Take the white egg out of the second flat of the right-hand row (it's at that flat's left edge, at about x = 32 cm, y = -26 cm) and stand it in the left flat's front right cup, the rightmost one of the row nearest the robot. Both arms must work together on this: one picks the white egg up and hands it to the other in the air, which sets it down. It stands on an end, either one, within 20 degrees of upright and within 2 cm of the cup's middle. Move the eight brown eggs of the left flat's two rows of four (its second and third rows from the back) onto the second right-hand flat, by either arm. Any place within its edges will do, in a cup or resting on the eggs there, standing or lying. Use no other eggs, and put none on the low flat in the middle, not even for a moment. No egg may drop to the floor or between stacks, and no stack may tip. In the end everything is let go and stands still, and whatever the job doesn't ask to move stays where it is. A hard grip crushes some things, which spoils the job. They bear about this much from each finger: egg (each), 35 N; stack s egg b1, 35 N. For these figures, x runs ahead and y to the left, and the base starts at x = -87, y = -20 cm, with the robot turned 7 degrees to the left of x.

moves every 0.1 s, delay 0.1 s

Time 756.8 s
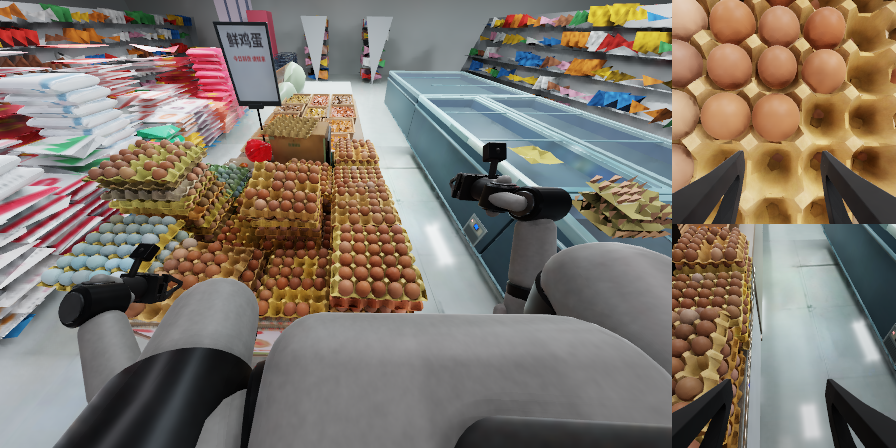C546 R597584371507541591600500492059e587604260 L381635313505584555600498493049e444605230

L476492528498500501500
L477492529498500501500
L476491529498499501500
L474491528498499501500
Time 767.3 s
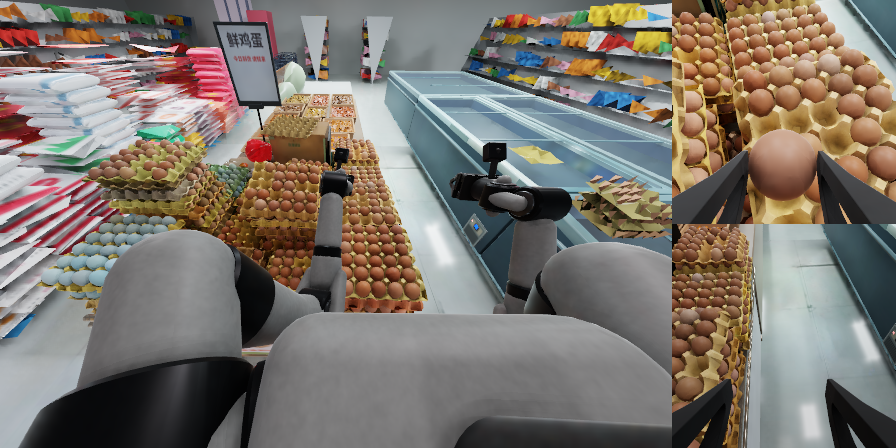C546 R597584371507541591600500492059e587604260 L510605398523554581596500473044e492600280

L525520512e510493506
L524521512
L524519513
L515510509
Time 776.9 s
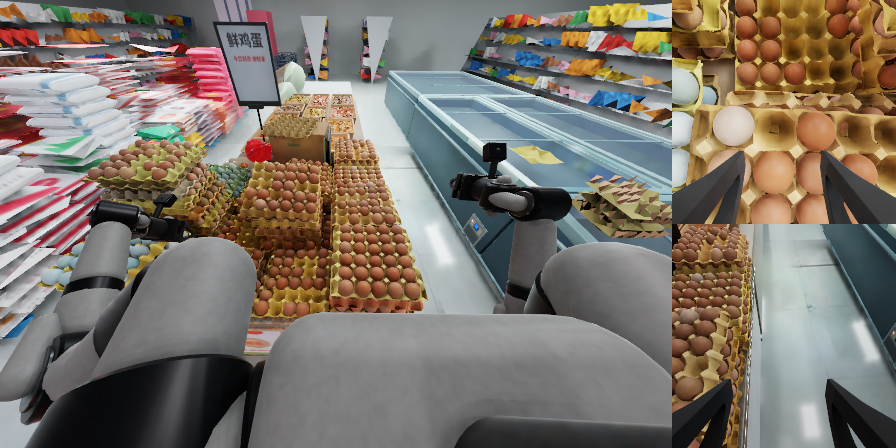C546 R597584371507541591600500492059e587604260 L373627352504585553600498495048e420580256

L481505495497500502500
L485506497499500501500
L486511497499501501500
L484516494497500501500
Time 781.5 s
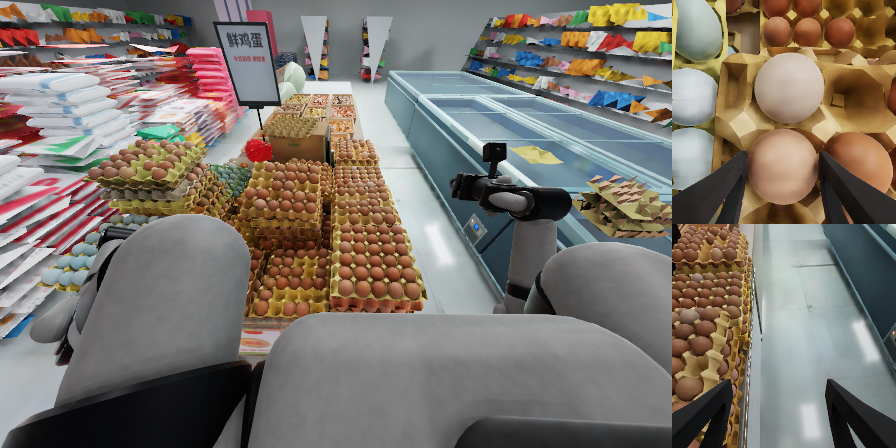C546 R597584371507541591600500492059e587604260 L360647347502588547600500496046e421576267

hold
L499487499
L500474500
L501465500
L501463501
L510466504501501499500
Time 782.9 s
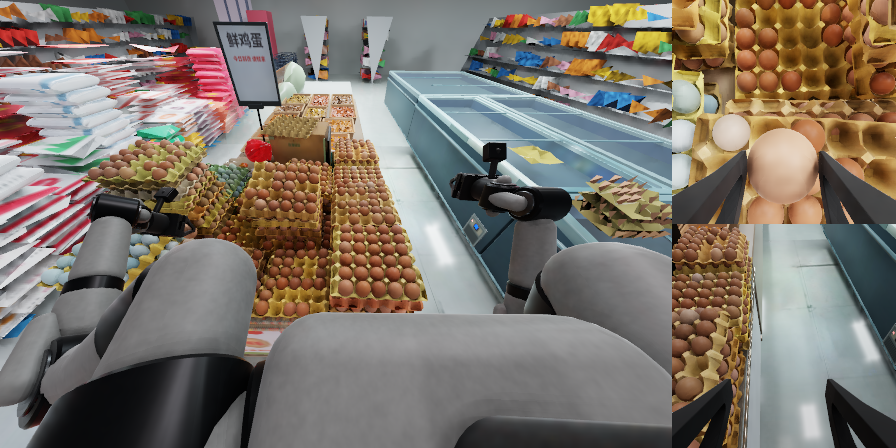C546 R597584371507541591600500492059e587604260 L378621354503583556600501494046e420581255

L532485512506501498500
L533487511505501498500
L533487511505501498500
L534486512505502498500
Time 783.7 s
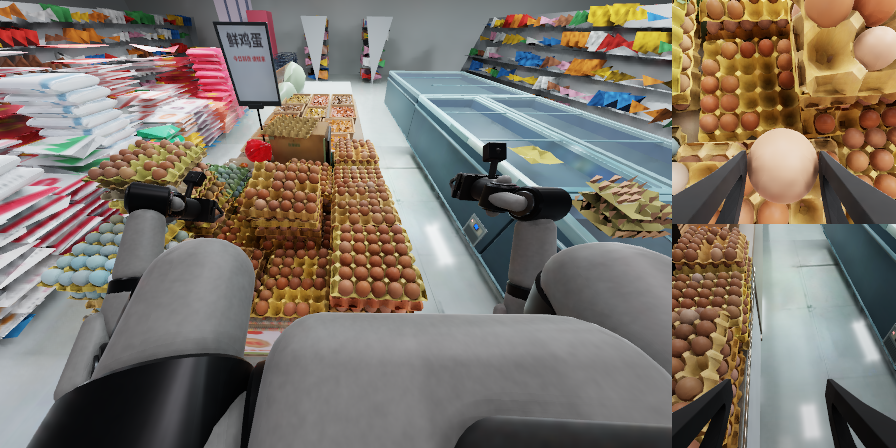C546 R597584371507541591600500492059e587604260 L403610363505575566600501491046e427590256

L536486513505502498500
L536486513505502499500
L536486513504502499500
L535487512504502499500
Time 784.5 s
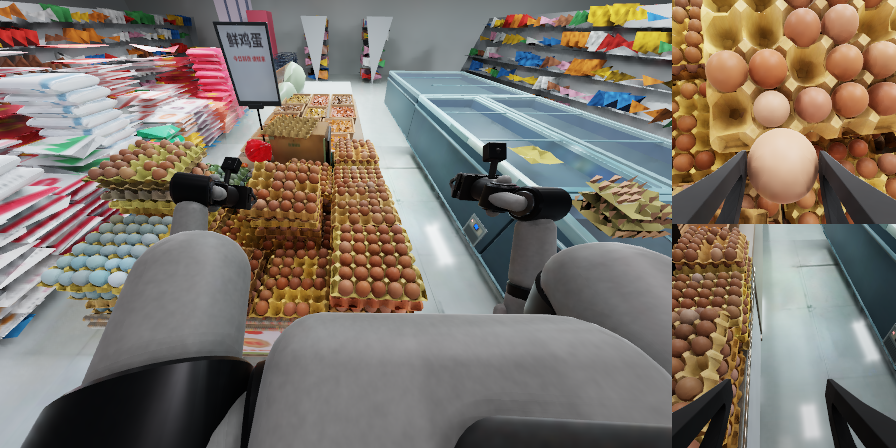C546 R597584371507541591600500492059e587604260 L431603372511567573599499486046e438597264

L534488512504502499500e509502511
L536488512504503499500
L537489511504503499500
L537490511504502499500
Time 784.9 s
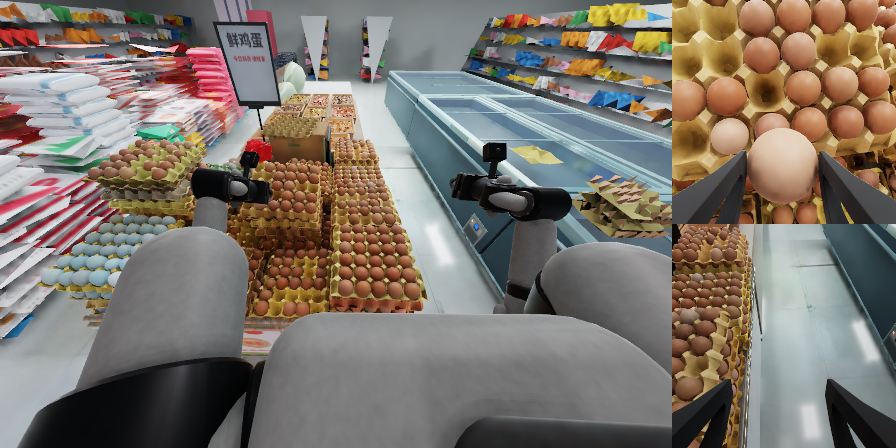C546 R597584371507541591600500492059e587604260 L444600377513564576599500484046e443598268

L534490511503501499500
L535490511503502499500
L534489511503502499500e511499512
L535491511503502499500e510499511
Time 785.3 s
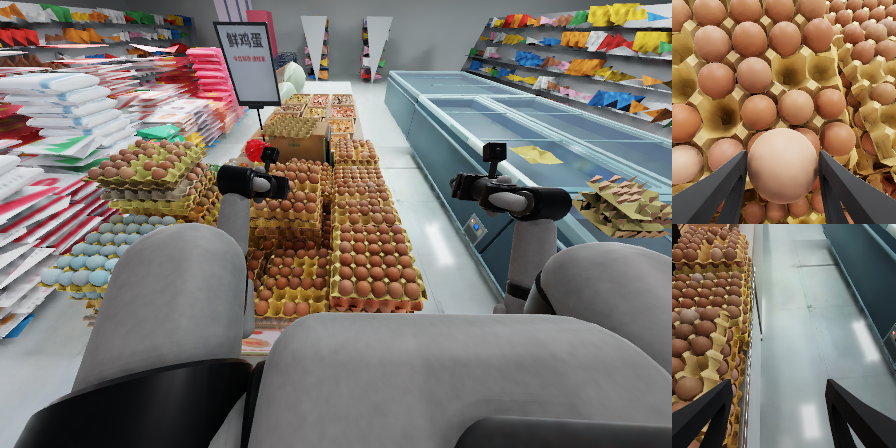C546 R597584371507541591600500492059e587604260 L458598380514561578598500482046e449600272

L536491512504503499500
L537492512504503499500
L535493512503502499500
L534495513
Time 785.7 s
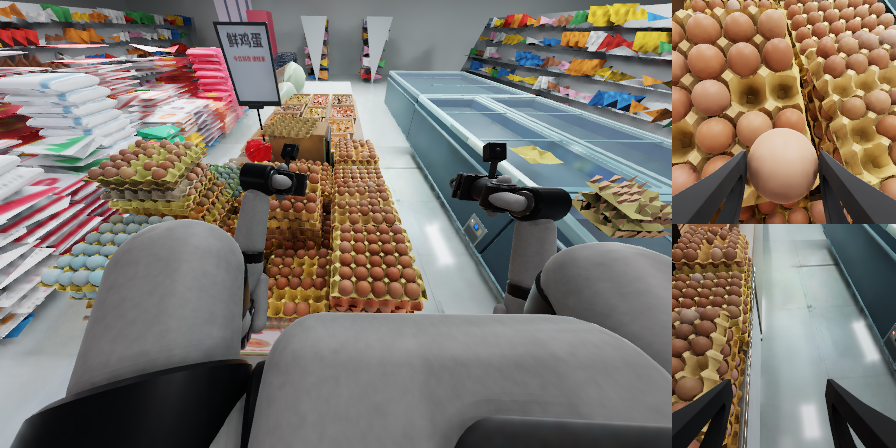C546 R597584371507541591600500492059e587604260 L472596384517559579598499479046e455600276

L535497513502501500500
L535502512
L533504512500501499500
L530509512499500500500
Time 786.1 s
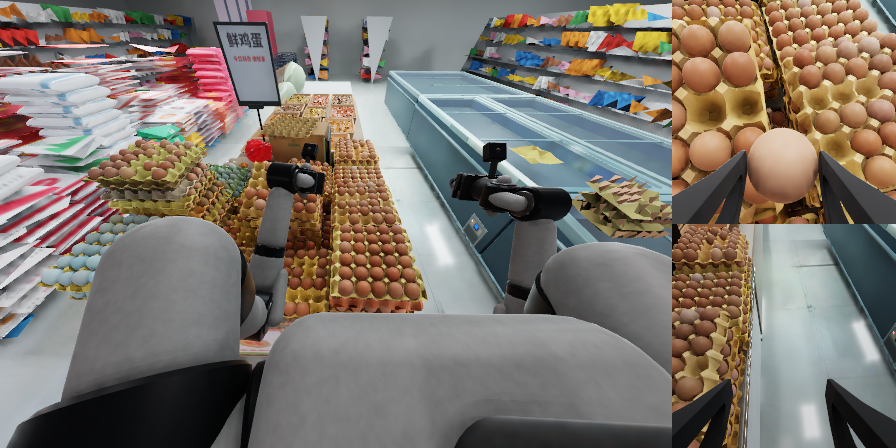C546 R597584371507541591600500492059e587604260 L486598388518559579598500478046e463599280

L530511512499499500500
L528516511497499500500
L526519510496499500500
L523520510496498501500e531498506
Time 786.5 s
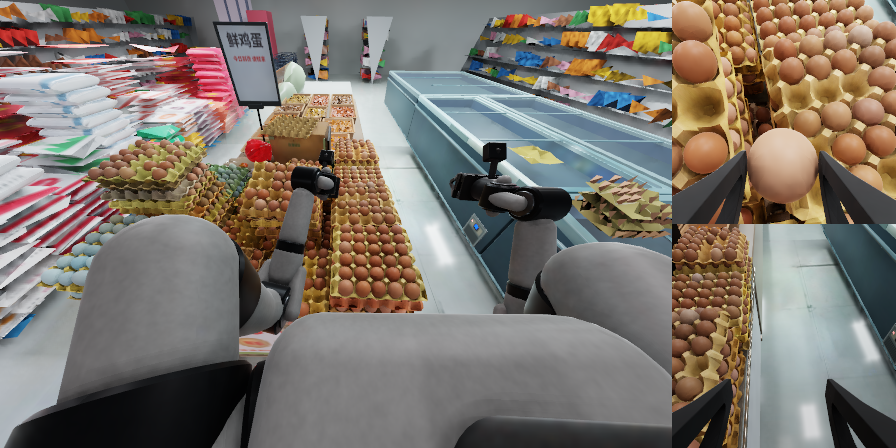C546 R597584371507541591600500492059e587604260 L496606392516563576598499480046e471599283

L522522510495498501500e533498506
L522523507495499499500
L519521505495499499500
L512515505497498500500
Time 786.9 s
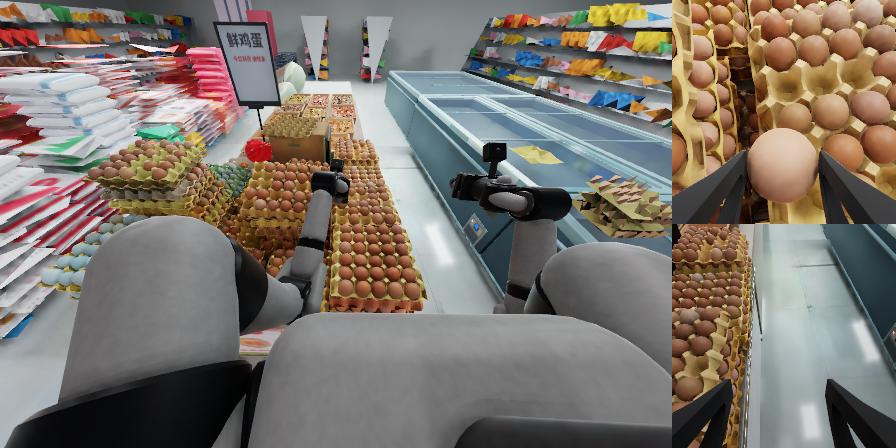C546 R597584371507541591600500492059e587604260 L503617395512569571599500483046e481597285

L507506504
L504504504499499500500e514498501
L504506504e516498501
L509508503498500498500
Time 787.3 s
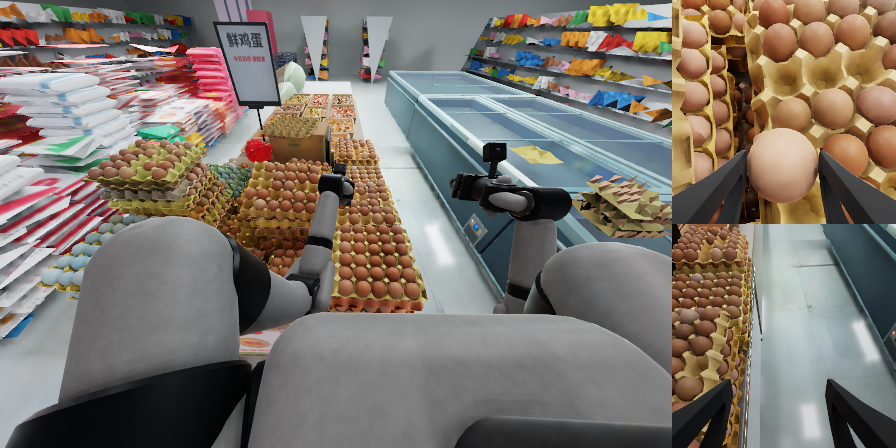C546 R597584371507541591600500492059e587604260 L505621396508571570599502486046e485597286

L508508502
L504504503499500500500
L503503503
L503504503499499500500e512497501
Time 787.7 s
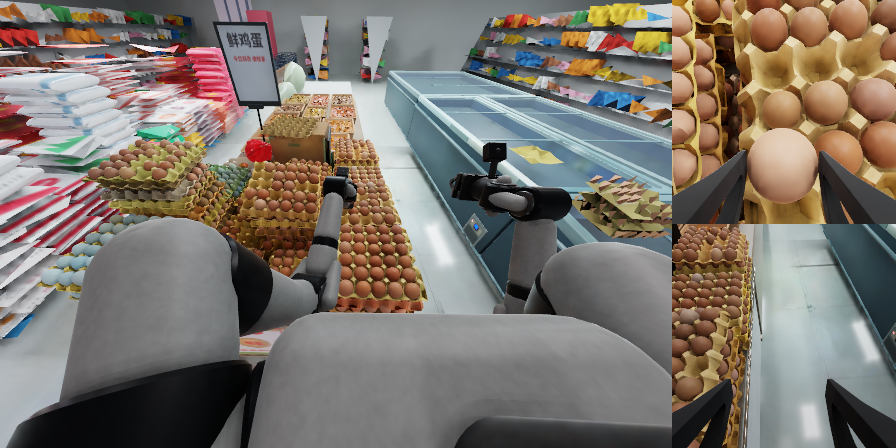C546 R597584371507541591600500492059e587604260 L508625396509574567599500486046e489596286

L503502504e513496502
L507499503
L505500502
L503498502
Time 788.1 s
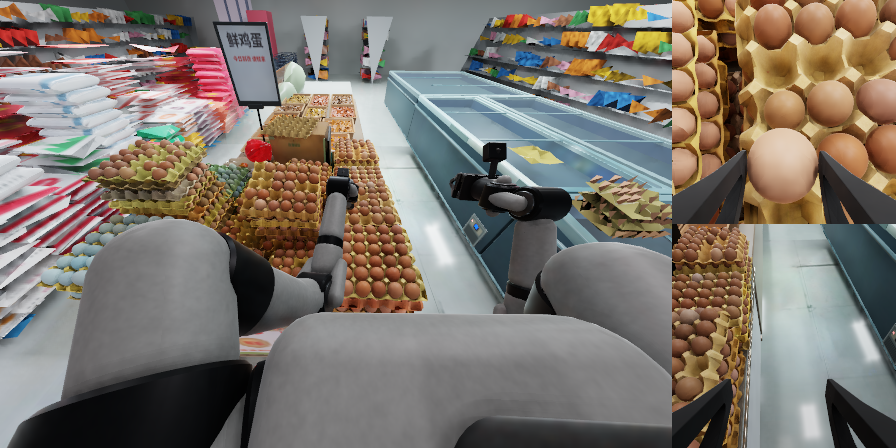C546 R597584371507541591600500492059e587604260 L507626397507574566599502488046e491595286

L503498502
L503498502
L503498502
L502499501
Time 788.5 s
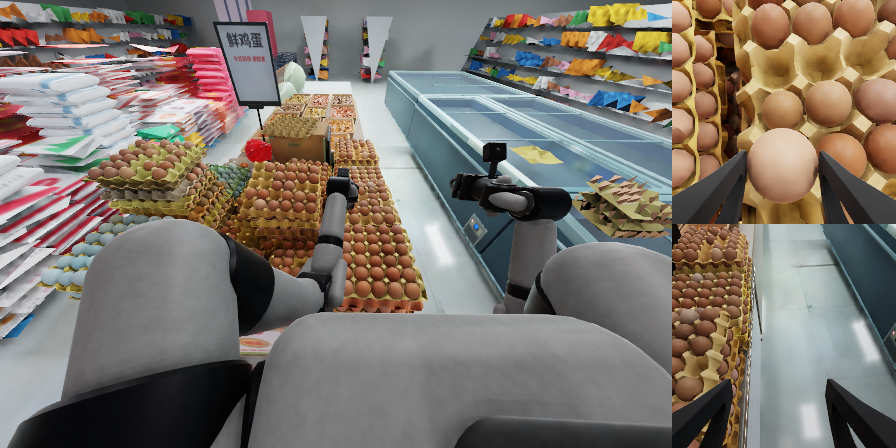C546 R597584371507541591600500492059e587604260 L508626397508574567599501488046e491595286

hold
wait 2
L499508500
L499517500
L498522498
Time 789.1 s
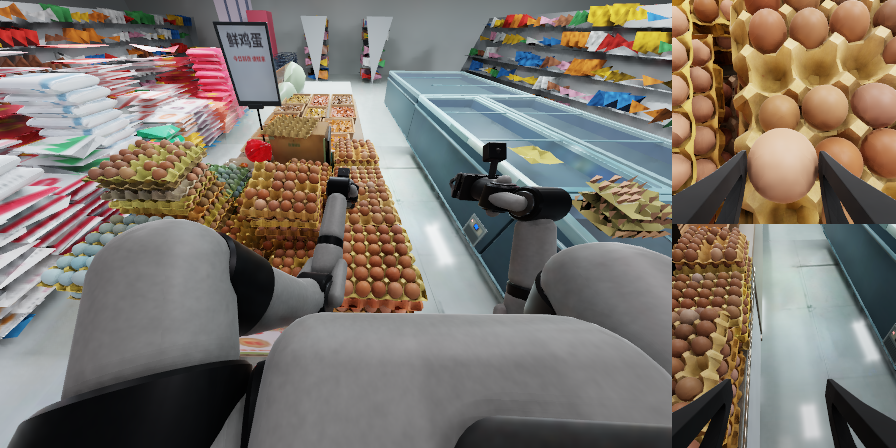C546 R597584371507541591600500492059e587604260 L508627398509573568599500487046e491595286

L499522497
L499515499
L498511500
L498507500
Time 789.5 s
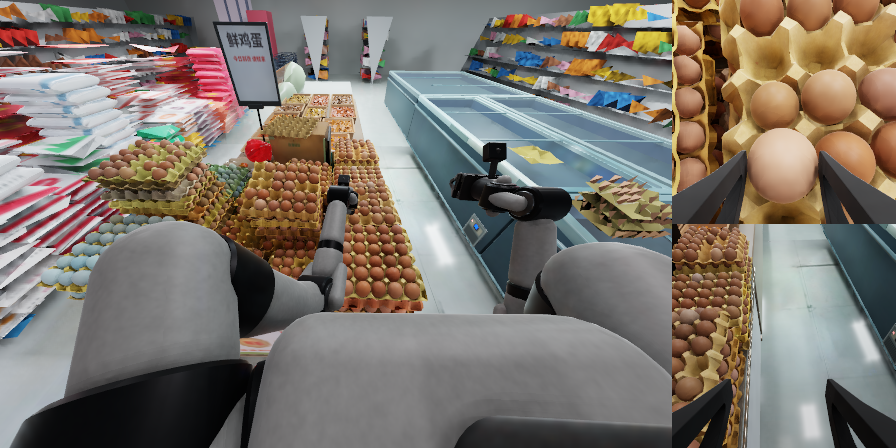C546 R597584371507541591600500492059e587604260 L509634397509574567599499487046e492596285

L498506499e506501498
L498504499499500501514e506501498
L500503498499500500506
hold
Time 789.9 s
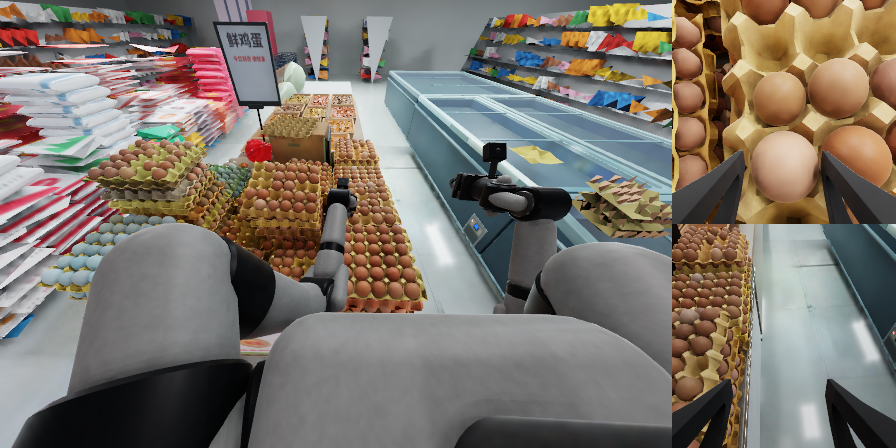C546 R597584371507541591600500492059e587604260 L508636397508574567599500487051e493596285

hold
hold
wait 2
L500488497
L500475494
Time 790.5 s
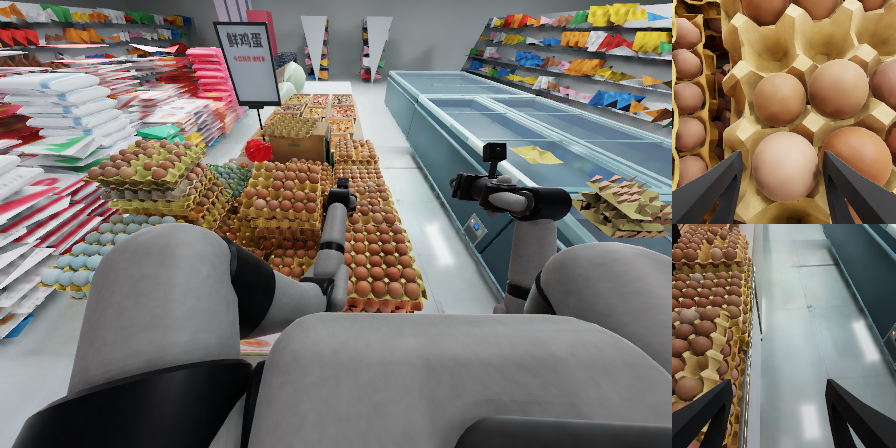C546 R597584371507541591600500492059e587604260 L508636397509574566599500487052e493596285

L500466494
L499467493
L496467494503501499500
L493465495505502499500
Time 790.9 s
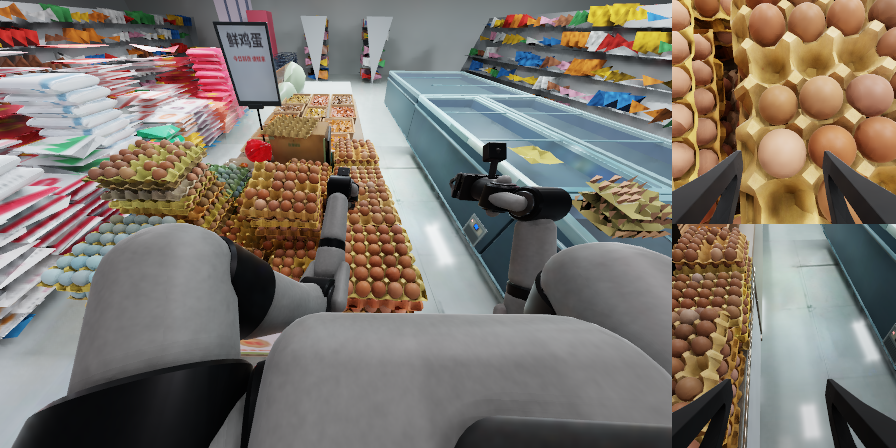C546 R597584371507541591600500492059e587604260 L508622395509574567599500487052e492597284

L488468495506503499500
L487471496507505499500
L484470497508505499500
L483470496508505499500
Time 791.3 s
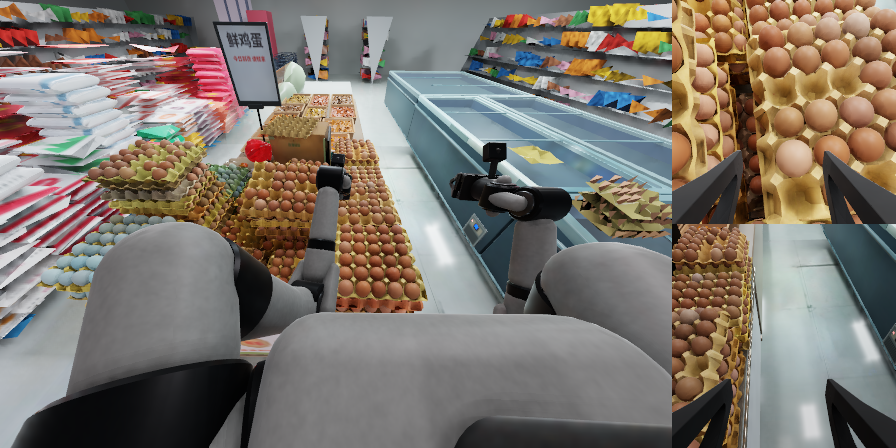C546 R597584371507541591600500492059e587604260 L503608393514566574598499482052e486599283

L481472495508504499500
L476474495507503499500
L472481493504502499500
L469485492503501500500
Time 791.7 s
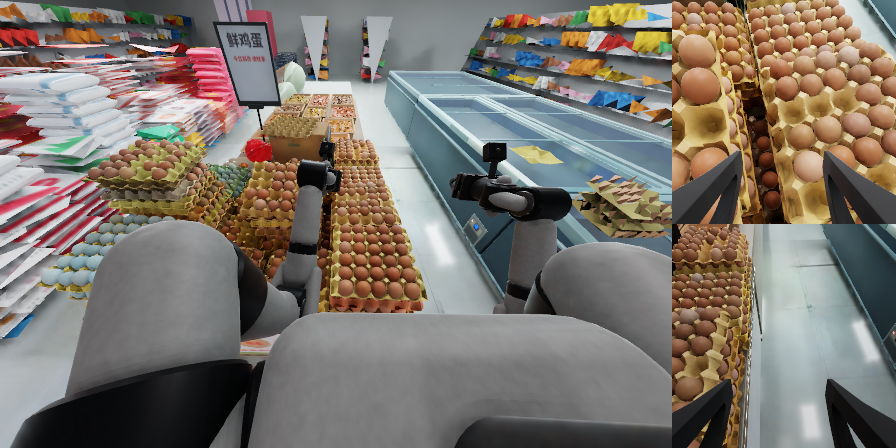C546 R597584371507541591600500492059e587604260 L495597391519557580597499477052e477600281

L467491491
L467496490
L465502489498499500500
L466505489497499500500
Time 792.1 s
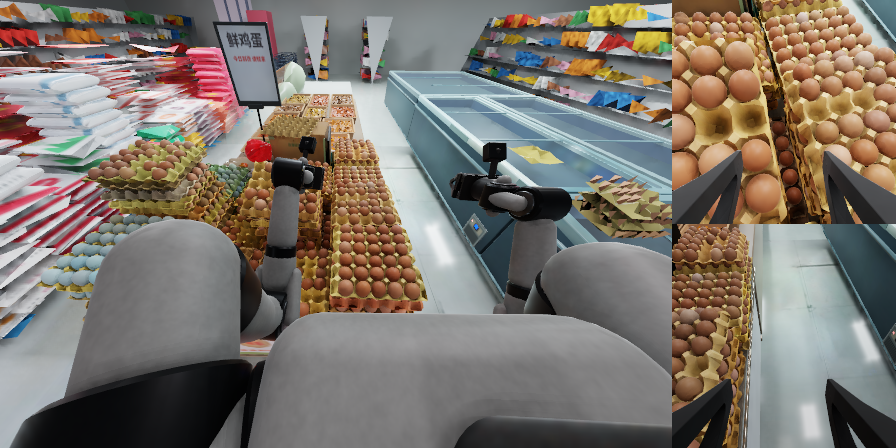C546 R597584371507541591600500492059e587604260 L482592388519555581597500477052e468601279

L466508489497498500500
L467508489497498501500
L467508488497498501500
L466507488497499500500
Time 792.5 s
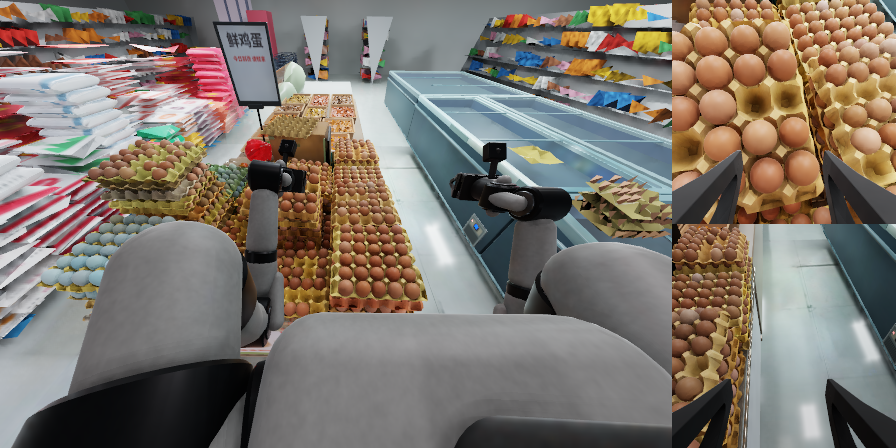C546 R597584371507541591600500492059e587604260 L468594385517558580598500479052e461602276

L466507488497498500500
L466507489497498501500
L468507488496499501500e476496489
L467508488496499501500e475495488
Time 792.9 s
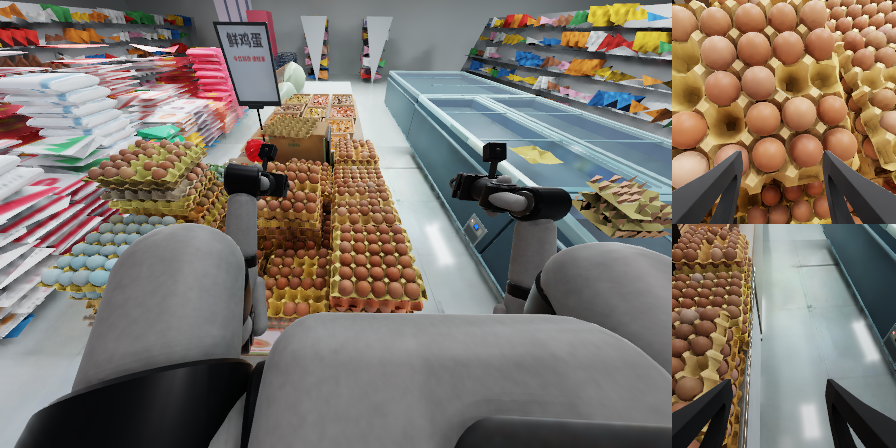C546 R597584371507541591600500492059e587604260 L454596380515560578598499482052e453601272

L466509488496498501500
L465511487496497501500
L467512487496498500500
L468512487496499500500
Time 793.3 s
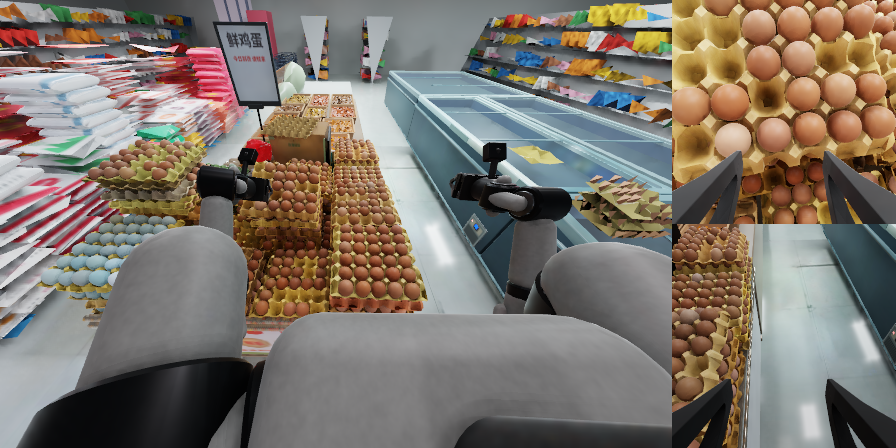C546 R597584371507541591600500492059e587604260 L440598376512564576599500485052e445599268

L468512486497499500500
L469511486497499501500
L469513486496499501500e481493485
L469513486496499500500
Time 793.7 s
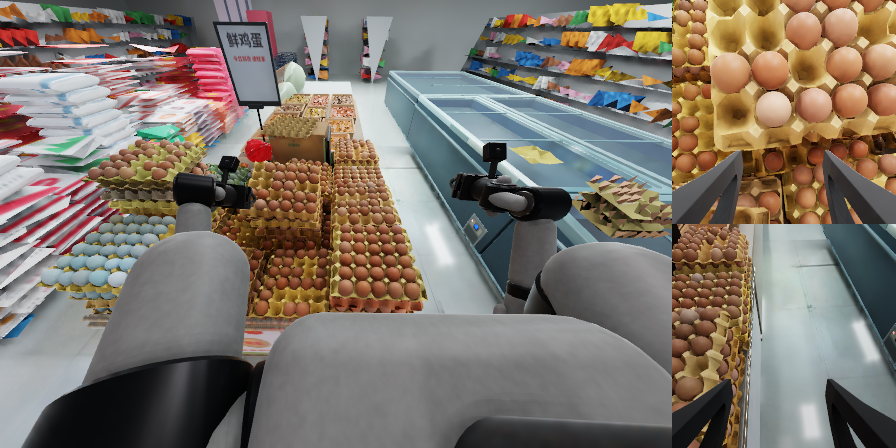C546 R597584371507541591600500492059e587604260 L427602370511567573599499487052e439598263

L467513484496498501500
L469514484495498501500
L472516484495499501500
L471515484496499501500
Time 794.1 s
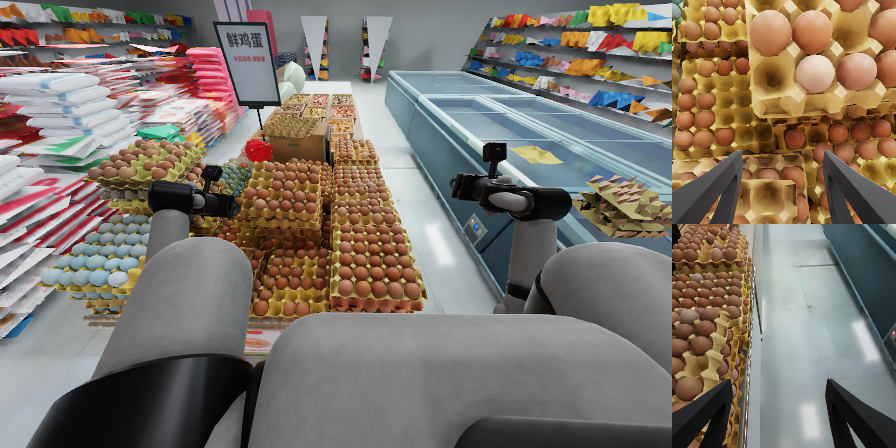C546 R597584371507541591600500492059e587604260 L414607364508572569599499489052e433595257

L471516482495499500500
L472517482495499500500
L472516482495499501500
L474517482495499500500
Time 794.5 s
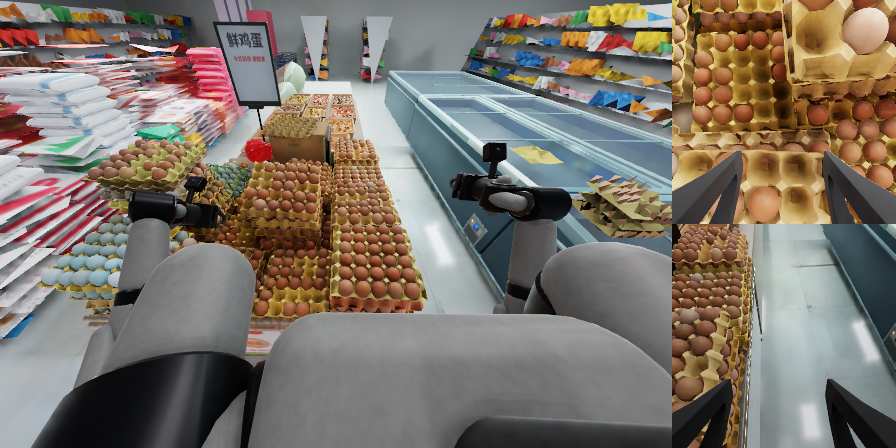C546 R597584371507541591600500492059e587604260 L403613357506576565600499492052e429593252

L473518482495499500500
L473518481495499501500
L474518481495499501500
L473517481495499500500
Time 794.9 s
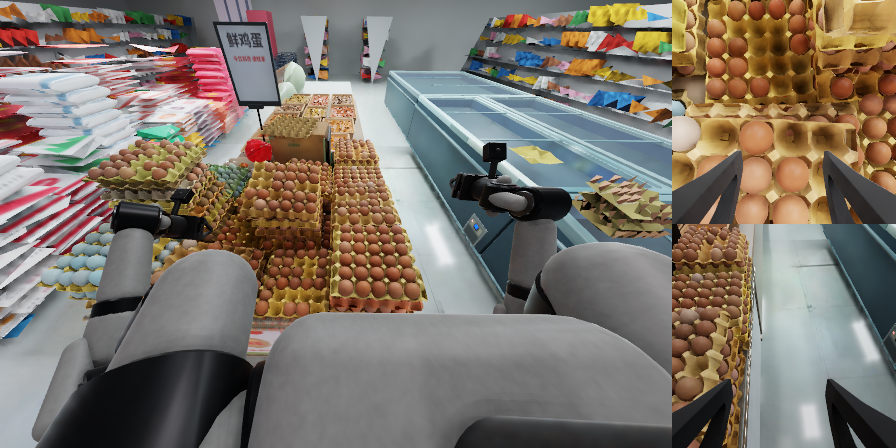C546 R597584371507541591600500492059e587604260 L392620350505580559600499493052e426591248

L473517481495499500500
L472516481495498501500
L473517481495499501500
L472517481495499501500
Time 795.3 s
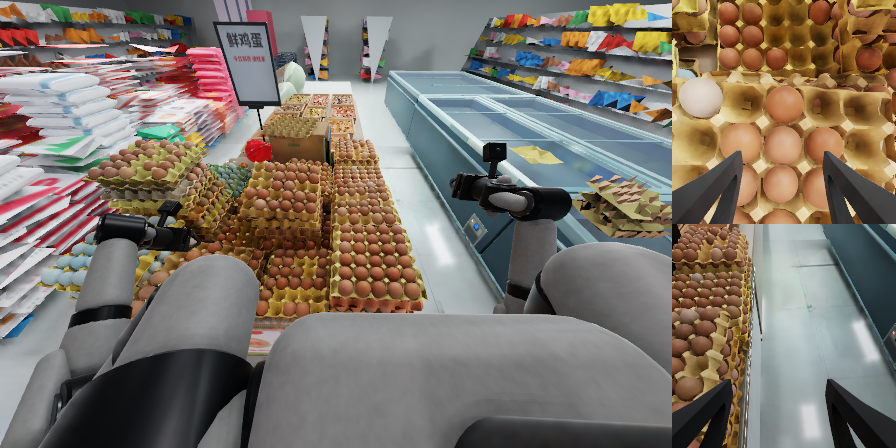C546 R597584371507541591600500492059e587604260 L382627343504584554600498495052e424589245

L482510488497499502500
L487511491497499501500
L487514492e496496498
L485516490497499501500
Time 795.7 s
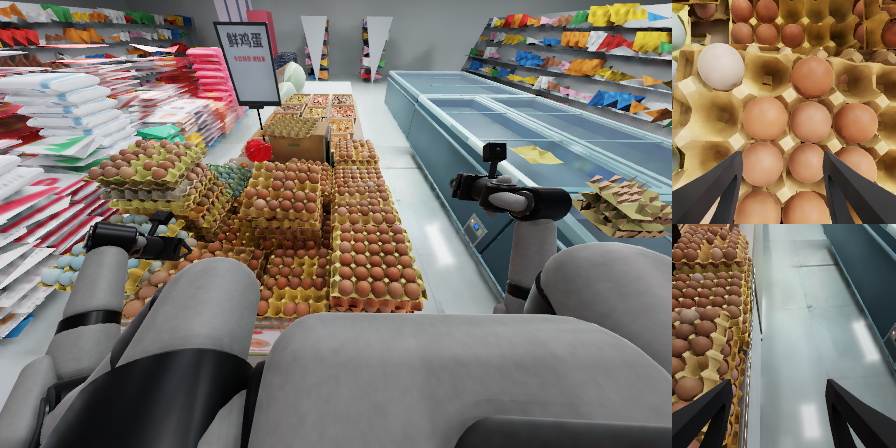C546 R597584371507541591600500492059e587604260 L375632338503587550600499496052e422587244

L492511494
L496509499
L496510500
L497512499
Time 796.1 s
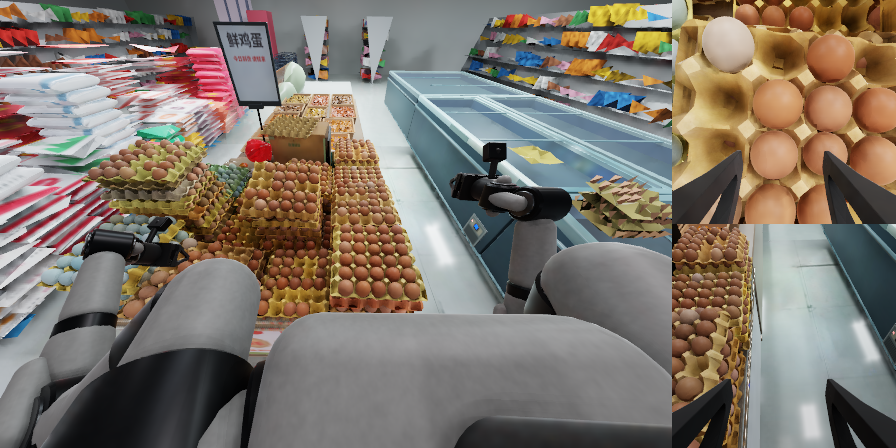C546 R597584371507541591600500492059e587604260 L372637335503588547600499497052e422587244

L497508500
L497507500
L496507500
L496507500
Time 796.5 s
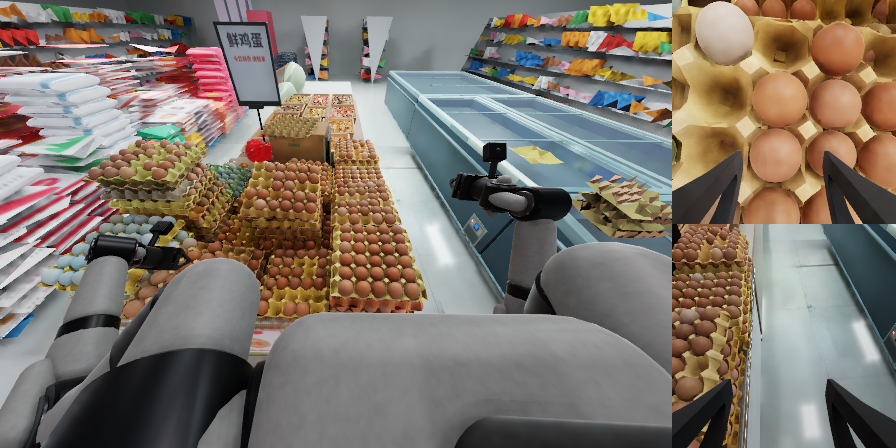C546 R597584371507541591600500492059e587604260 L372641335503588547600499496052e422587244

L497507500
L497504500
L498502500
L497500501
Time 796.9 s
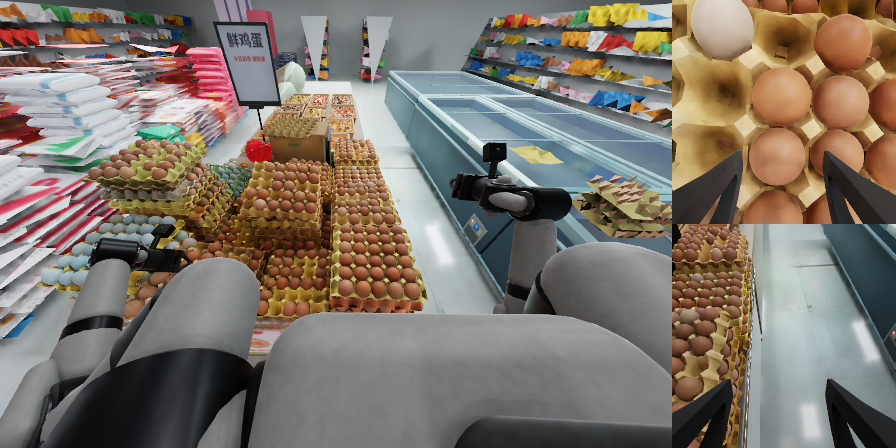C546 R597584371507541591600500492059e587604260 L372643335503588547600499496052e423588244

L498500501
L497500501
L498500501
hold
hold
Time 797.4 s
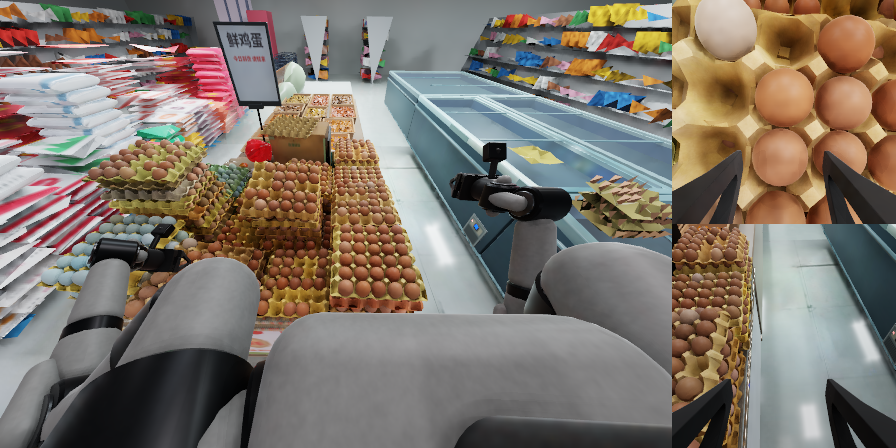C546 R597584371507541591600500492059e587604260 L371643335502588547600499497052e423588244

hold
L498502499
L496505498
L496505498
L498505499
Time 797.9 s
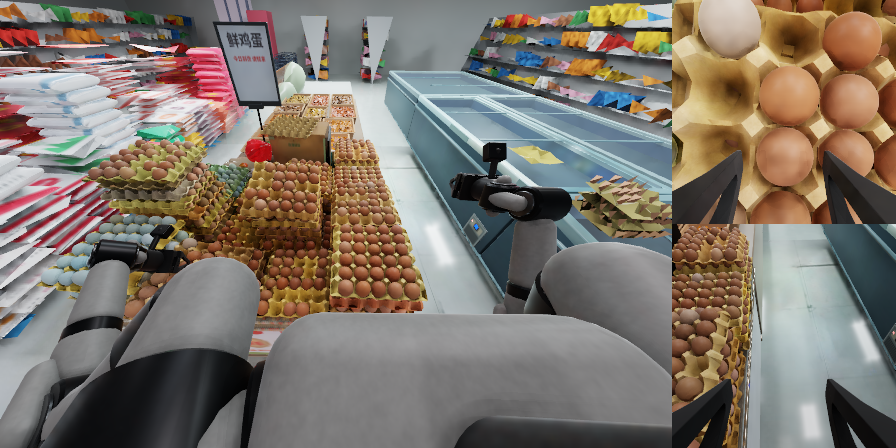C546 R597584371507541591600500492059e587604260 L370644334502588547600500497052e423588245

L499505501
L500505500
L500506500
L500507500
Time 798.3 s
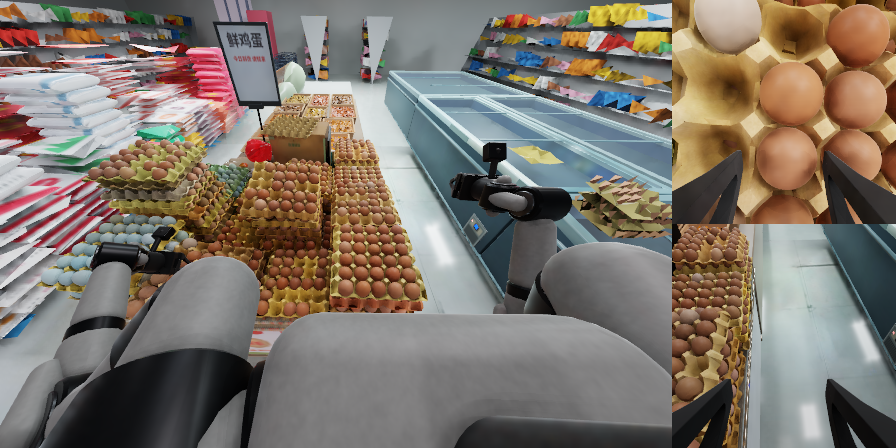C546 R597584371507541591600500492059e587604260 L370646334502588547600500497052e423588245

L500507500
L500506500
L499505500
L499505500
